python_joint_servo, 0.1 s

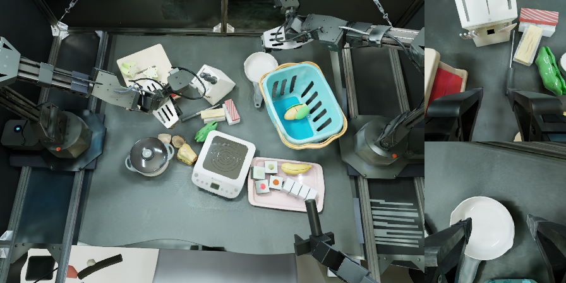R joints -40 2 27 -18 35 50, 299 -163 103, 42 24 -88, 26 -96 -14, 63. L joints 6 -7 47 37 29 -58, 95 138 70, 33 -39 -86, -82 -56 -6, 33. Camera -314 6 909, 34 2 -94, 3 -100 -1
right.servo_j([-0.699, 0.027, 0.474, -0.319, 0.605, 0.873])
right.gripper.move(0.063)
left.servo_j([0.099, -0.117, 0.816, 0.644, 0.498, -1.004])
left.gripper.move(0.033)

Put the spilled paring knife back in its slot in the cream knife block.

left.servo_j([0.079, -0.076, 0.864, 0.789, 0.396, -1.119])
left.gripper.move(0.032)
